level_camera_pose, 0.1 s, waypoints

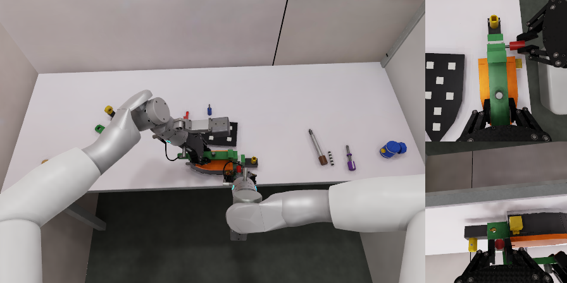R 69 805 321, 1 78 62, -100 0 2, 14. L -25 783 367, 49 87 1, 0 1 -100, 26. Camera 867, -1 88 47, 100 1 0
R517701330501578562400500502014 L494696342549587501500501400026

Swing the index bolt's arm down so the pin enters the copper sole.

R516703329502577564400501502000 L494696342549587501500501400000
